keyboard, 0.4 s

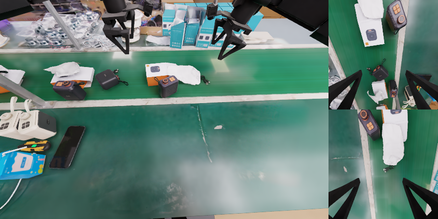R 203 225 397, -24 97 -1, 0 1 100, 99. L -128 205 396, 7 100 0, 1 -1 -100, 99. Base. Camera 425, 0 87 50, 100 0 0

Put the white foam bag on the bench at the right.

L> x1 B 9 1 0.0
